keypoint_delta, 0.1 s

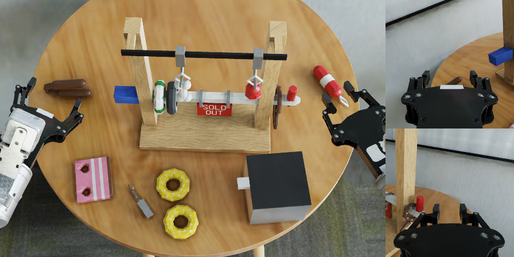R 207 747 424, -43 1 90, 89 -18 42, 31. L -240 763 440, 26 20 95, 89 34 -31, 70. Camera 877, -2 89 45, 100 2 0

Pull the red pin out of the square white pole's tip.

R486524503474470474458484483
